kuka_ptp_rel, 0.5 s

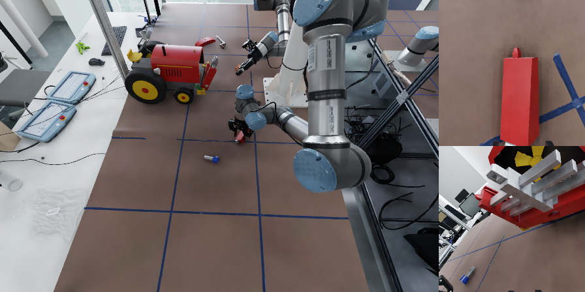R joints -1 -67 90 -5 48 63, 300 -8 143, 67 66 -34, 32 -67 -67, 25. L joints -27 -84 -115 -114 -109 45, 293 400 54, 0 0 -100, -90 45 0, 50. Camera 375 1114 1009, 2 -56 -83, -100 -3 0

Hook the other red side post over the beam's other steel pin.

R: GRIP(24.0)
L: PTP_REL {A1 1.68, A2 -0.98, A3 0.75, A4 -0.60, A5 0.99, A6 -2.07}
L: GRIP(62.0)
